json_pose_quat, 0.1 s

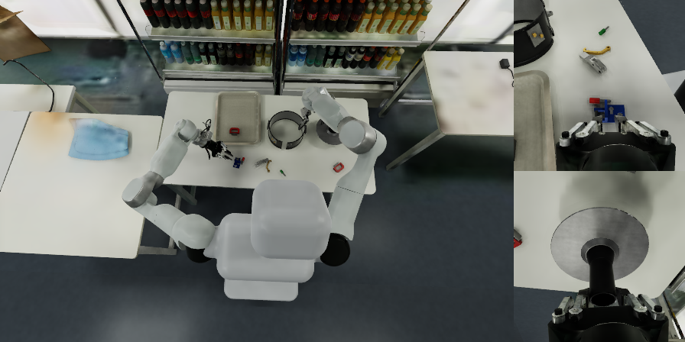R 632 -360 153, 11 -58 -80, 98 18 0, 40. L 456 185 51, -14 -62 -77, -98 22 0, 20. Camera -42 17 1303, 32 2 -95, 3 -100 -1
{"right": {"position": [0.632, -0.360, 0.153], "rotation": [0.239, 0.608, 0.730, -0.201], "gripper": 0.040}, "left": {"position": [0.456, 0.185, 0.051], "rotation": [0.264, 0.589, -0.734, 0.213], "gripper": 0.020}}

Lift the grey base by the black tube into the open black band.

{"right": {"position": [0.635, -0.357, 0.199], "rotation": [0.250, 0.603, 0.732, -0.197], "gripper": 0.000}, "left": {"rotation": [0.263, 0.589, -0.734, 0.213], "gripper": 0.019}}
